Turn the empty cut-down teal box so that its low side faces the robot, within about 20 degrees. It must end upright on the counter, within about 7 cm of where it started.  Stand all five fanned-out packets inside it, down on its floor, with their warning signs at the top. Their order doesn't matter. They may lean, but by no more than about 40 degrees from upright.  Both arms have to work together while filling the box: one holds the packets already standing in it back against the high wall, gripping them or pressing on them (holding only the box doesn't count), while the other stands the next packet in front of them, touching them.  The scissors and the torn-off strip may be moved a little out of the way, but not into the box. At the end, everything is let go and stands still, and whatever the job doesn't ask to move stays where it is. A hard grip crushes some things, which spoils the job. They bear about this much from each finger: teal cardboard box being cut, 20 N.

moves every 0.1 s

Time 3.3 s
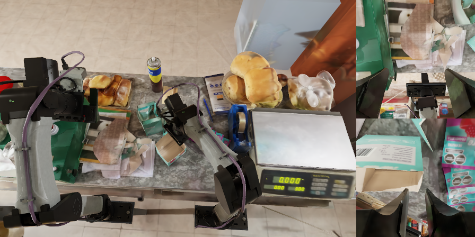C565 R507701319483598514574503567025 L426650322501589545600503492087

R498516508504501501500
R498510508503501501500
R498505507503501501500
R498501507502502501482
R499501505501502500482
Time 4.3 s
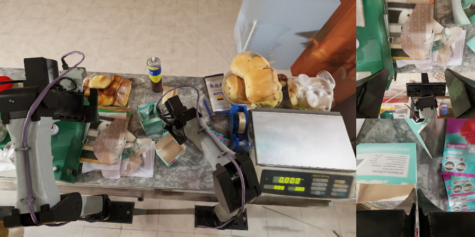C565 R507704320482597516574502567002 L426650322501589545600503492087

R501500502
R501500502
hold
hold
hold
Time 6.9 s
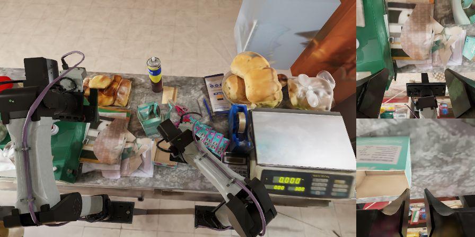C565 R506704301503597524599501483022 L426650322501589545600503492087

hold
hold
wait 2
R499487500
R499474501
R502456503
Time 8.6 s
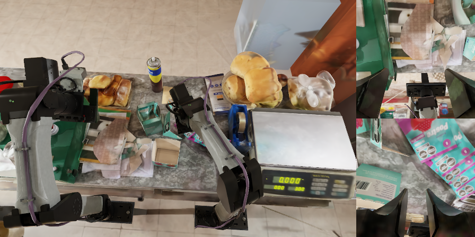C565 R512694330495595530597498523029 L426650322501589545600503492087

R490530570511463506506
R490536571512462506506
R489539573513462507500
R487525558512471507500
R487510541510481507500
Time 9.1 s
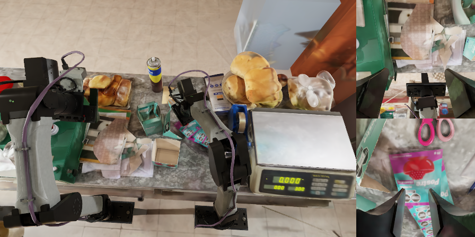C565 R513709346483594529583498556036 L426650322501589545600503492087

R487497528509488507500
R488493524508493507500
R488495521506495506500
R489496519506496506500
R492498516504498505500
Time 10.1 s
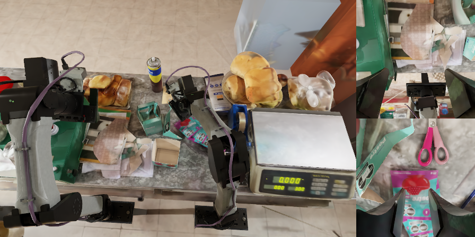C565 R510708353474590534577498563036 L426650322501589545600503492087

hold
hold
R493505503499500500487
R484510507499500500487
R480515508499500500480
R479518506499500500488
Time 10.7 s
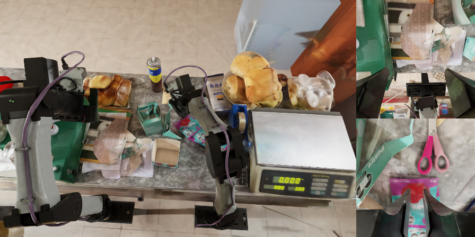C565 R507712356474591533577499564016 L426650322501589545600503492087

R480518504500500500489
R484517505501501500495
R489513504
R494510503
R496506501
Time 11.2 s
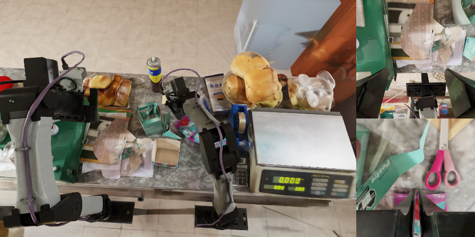C565 R503717357473590533576500564005 L426650322501589545600503492087

R497505498
R498505496
R499505495
R499506495
R499506494498502498500
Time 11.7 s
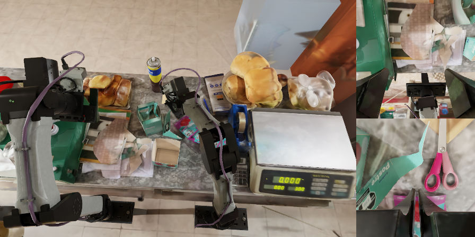C565 R502717358472590534577499564005 L426650322501589545600503492087

R499506494
R500505495
R503505496
R504504497
R503504497
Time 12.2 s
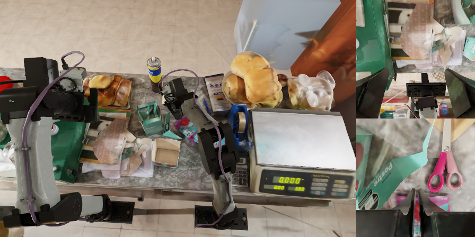C565 R501718357473590534577499563005 L426650322501589545600503492087

R502502498
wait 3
R500501500
R500503500
R500504500
R500505500
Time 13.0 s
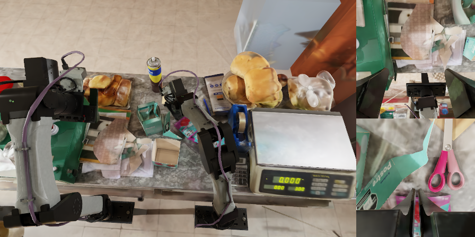C565 R502719357474591533578499563005 L426650322501589545600503492087

R500505500
R500504502
R499504503
R499504504
R499504504
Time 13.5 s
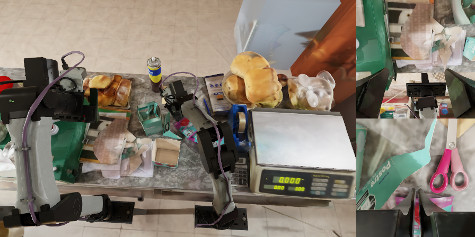C565 R502721356475591532578500563005 L426650322501589545600503492087

R499504504
R499503504
R499503504
R500500500500500500500
hold
R500499500
R500498500
R500497499
R501496499
R501495499
R501495499
R501494499
R501494499
R501494499
R501494499
R501494499
R501494499
R501494499
R500491499501500500500
R500488500503499501500
R502488502503499501505
R504489505503499501505
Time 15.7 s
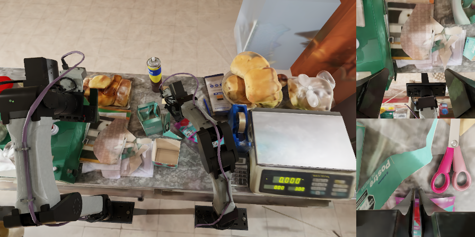C565 R502722355475592531578500563007 L426650322501589545600503492087

R505489508503499501512
R504489510503499501509
R506489513503499501514
R506489514504499501509
R504490515504498502510
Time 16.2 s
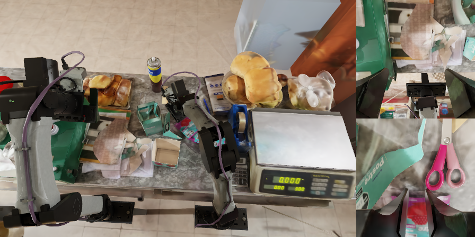C565 R505721356476592531578500562027 L426650322501589545600503492087

R502492514504498502505
R501492512504498502500
R501493509503498501500
R502494504503498501500
R504494501503498502500
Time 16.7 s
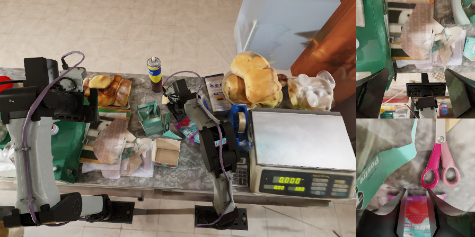C565 R506721357476592531578499562030 L426650322501589545600503492087

R505494499503500502500
R505493497504501502500
R502490499505502502500
R501489499505503502500
R501489501505504502500
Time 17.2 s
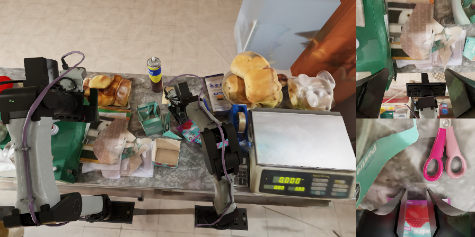C565 R508722353477592530579500561030 L426650322501589545600503492087

R501489500505505502500
R501489502505505502500
R500488504506505502500
R499488506506503502500
R498488508506502502500
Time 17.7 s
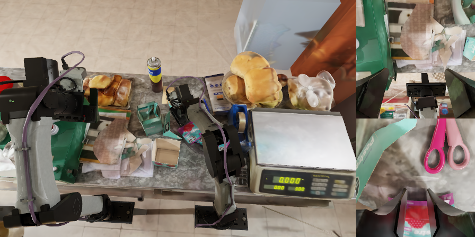C565 R509722351478593531582500558030 L426650322501589545600503492087

R498488509506502502500
R498488509506501502500
R498488509506501502500
R499489508506501502500
R499492507504500501500
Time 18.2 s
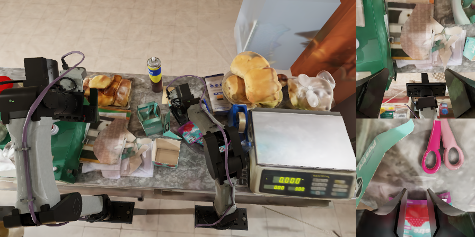C565 R509719352477591534582499557030 L426650322501589545600503492087

R499497504
R499500502
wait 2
R499494501
R499488501
R499480502
R500473501
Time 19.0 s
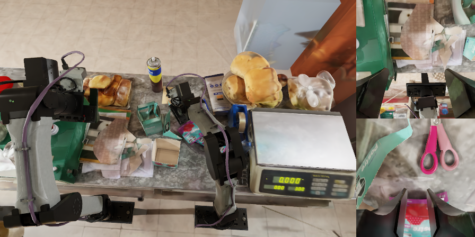C565 R508717353477590536582499557030 L426650322501589545600503492087

R507471489502510498500
R514472476503519497500
R524475453508528495500
R529479437513533494500
R527486437515534498500
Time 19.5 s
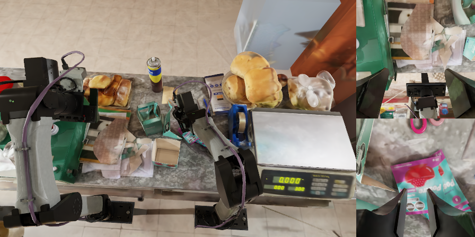C565 R516708337491588547593490535030 L426650322501589545600503492087

R523487449517534503500
R517490467516533511500
R512496473514532516500
R506499486509523513500
R501500496506514508500
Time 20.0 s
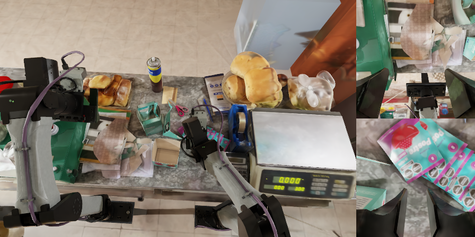C565 R522704322501579562600499500030 L426650322501589545600503492087

R498500504503507504500
R498503502501504501500
R499504500
R499504500
R500504500
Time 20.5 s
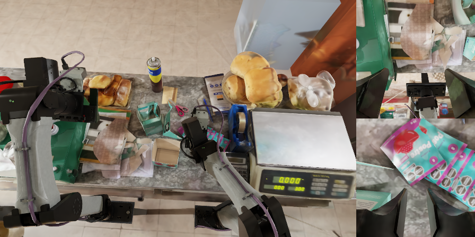C565 R521703323501577564600502495030 L426650322501589545600503492087

R501505499
R501505499
R500505499
R500503499
hold
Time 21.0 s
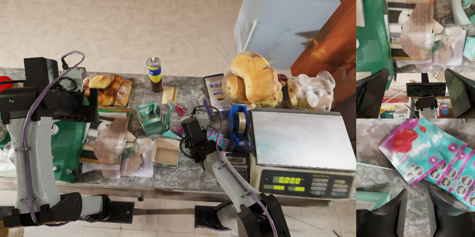C565 R521704323502578563600501495030 L426650322501589545600503492087

hold
hold
R503504495507511514500
R506507490514522527500
R506507489521531539500
R500496500528536546500
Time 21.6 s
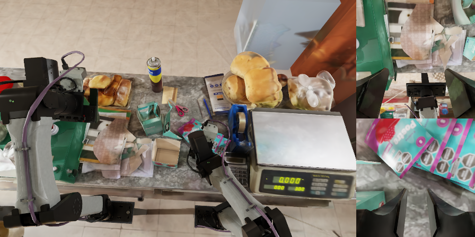C565 R525712315502573568595521476030 L426650322501589545600503492087

R494490511531538550500
R494488515532540552500
R495486518533542552505
R495482520535543553505
R494480523531535544500
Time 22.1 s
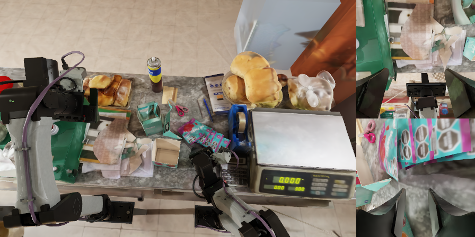C565 R524718315506551586550573453034 L426650322501589545600503492087

R496481524526528536500
R499484518518518524500
R500488511512510515500
R501488506508505508500
R500489506506503505500
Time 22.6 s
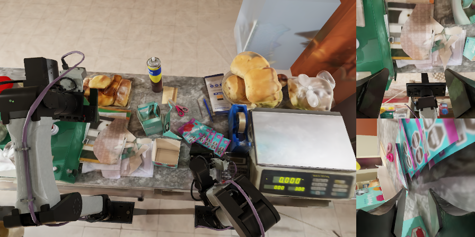C565 R524717319512541591523587458035 L426650322501589545600503492087

R499490505505502504500
R499493503503501503500
R499494502502501502500
R500495502
R500495502
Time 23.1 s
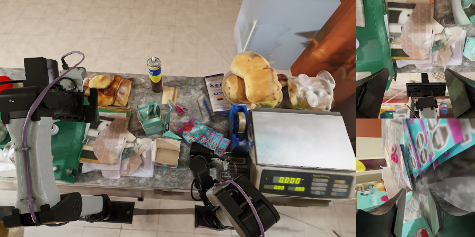C565 R524716319513539591521589459035 L426650322501589545600503492087

R500496502
R500496502
R500498501
R500498501
hold
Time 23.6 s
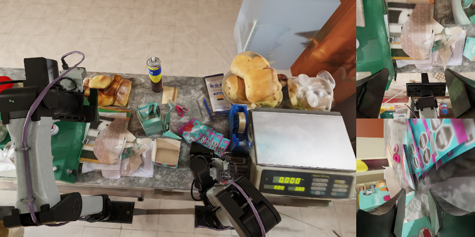C565 R524715319512538592520589460035 L426650322501589545600503492087

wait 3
R498501505
R496502509
R493503514
R489504516
R489502516
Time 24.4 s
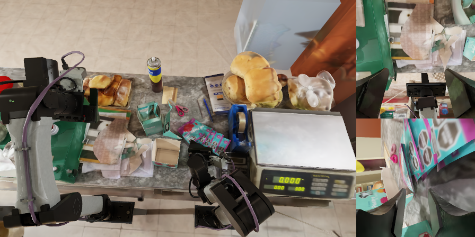C565 R522717322513540591521588458035 L426650322501589545600503492087

R490499515
R493498511503499501500
R495497508
R496498505502499501466
R496497504502499501466
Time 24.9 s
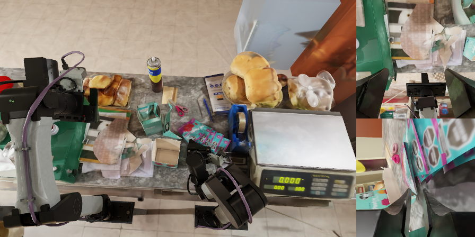C565 R520716325512537592520590461014 L426650322501589545600503492087

R496498504501499500483
R499506500498499498492
R500509498497499498493
R501509497496499497493
R501509497496499497493
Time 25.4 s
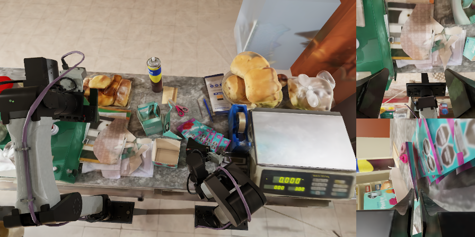C565 R520714326511535593518592464008 L426650322501589545600503492087

R501509496496499497493
R501508497496499497493
R501508497496499498493
R501508497497499498493
R501508496497499498493
R502508496497499498493
R501508496497499498493
R501507496497499498493
R502507496497500498493
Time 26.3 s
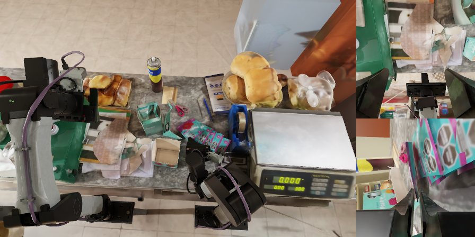C565 R519714327512535593518591464008 L426650322501589545600503492087

R501502497497500499493
R502497497497500499493
R501495498497500499493
R501493499
R500492501
R500491502
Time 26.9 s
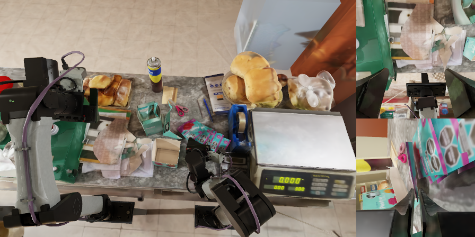C565 R520713326512538592520590461008 L426650322501589545600503492087

R500489503
R500488504
R500487504
R499486504
R499485505503500502493
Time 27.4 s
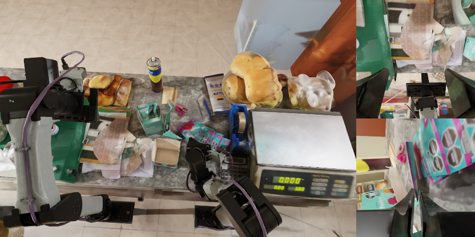C565 R520712326512540591522588459008 L426650322501589545600503492087

R499484505503500502493
R498481506504500502493
R498479506504501503493
R498474506505501503493
R497468507506501504493
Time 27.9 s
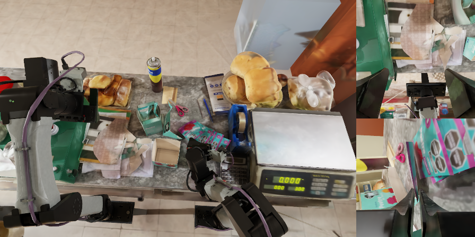C565 R521711325512542590524587456008 L426650322501589545600503492087

R499454507504500502493
R500442508502499501494
R501434508494497495494
R500435506487495489495
R499438502481486481495
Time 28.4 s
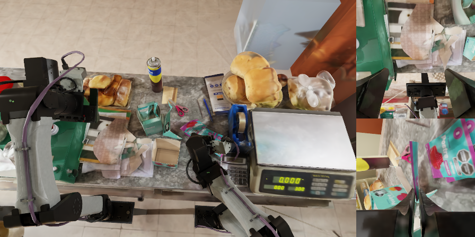C565 R521695326514553584535576446006 L426650322501589545600503492087

R501445495477478474495
R507452482474467468495
R509456474473458465495
R509460467479449466495
R508462466485442469495
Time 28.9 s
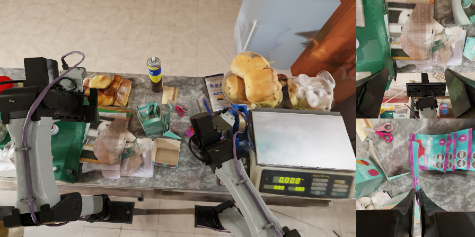C565 R526682318509577563583529452006 L426650322501589545600503492087

R504465468496434476495
R500461474504427483495
R495457481512423490495
R489454487516419494495
R482457493519418499495
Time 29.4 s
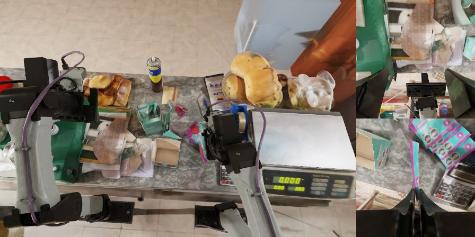C565 R531678302477587544595509531006 L426650322501589545600503492087

R478461494521418502495
R473467498521419505495
R470472501521420507495
R457476508521426514495
R446479512519431521495
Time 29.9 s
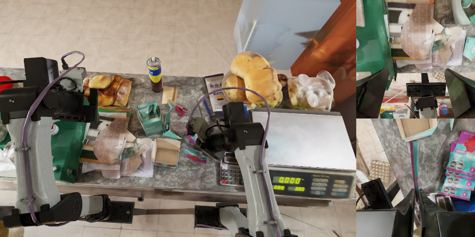C565 R525674299442581507530513594006 L426650322501589545600503492087

R439483516518450523495
R436484519517467522495
R444484518516483517495
R451483523516493514495
R465484525514498511495
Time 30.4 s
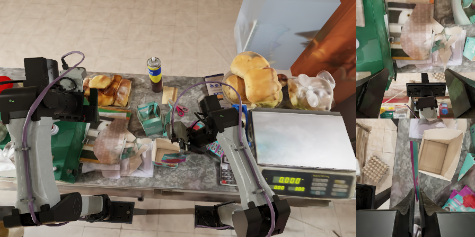C565 R508675299432571485490511599006 L426650322501589545600503492087

R476485524512501509495
R484485521511502508495
R486484519511502508495
R486483518511502508495
R486483517510502508495
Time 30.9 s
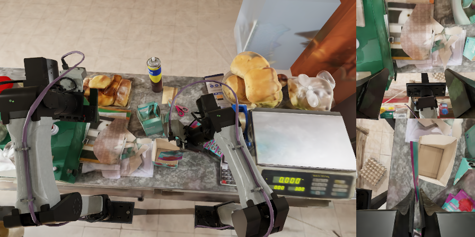C565 R506675301430570487491510599006 L426650322501589545600503492087

R488484516510501507495
R491486514510501505495
R494487512509500504495
R496490508507500503495
R498493505505500502495
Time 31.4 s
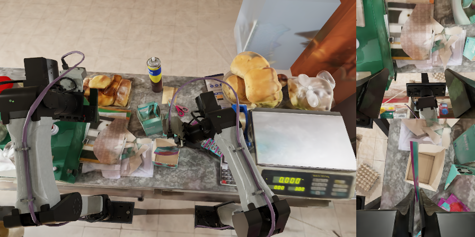C565 R503671304426567492492503600006 L426650322501589545600503492087

R500498502
hold
R501502500
R501502500
R501502500
R501502500
R501502499
R501502499
R501502500
R501502499
R501502499
R501502499
R501502500
R501502499
R498506501499498499495
R494511503499497499495
R495517503500497499495
R497523503
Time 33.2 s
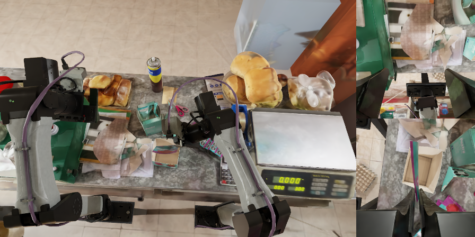C565 R502672304426567492490501600006 L426650322501589545600503492087

R503523503
R506517503
R506511504
R506510503500499498495
R502513501500499496495
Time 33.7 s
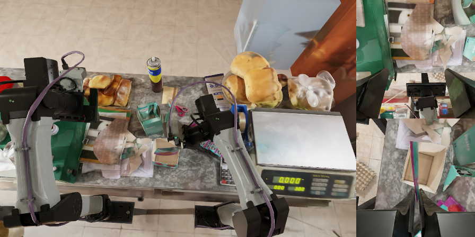C565 R503676304426567491489500599006 L426650322501589545600503492087

R500518500500499494495
R497523500500501491495
R494525500501502489495
R493526505498512487495
R493526511496522486495
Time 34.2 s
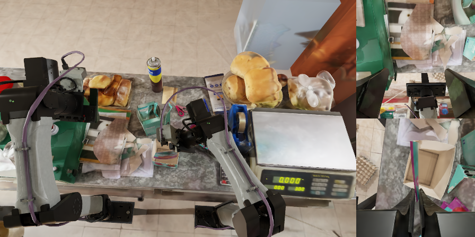C565 R500683303433573491490504599006 L426650322501589545600503492087

R496527518494526488495
R498527523492527492495
R501526523493521495495
R501528519493514496495
R502526514494508496495
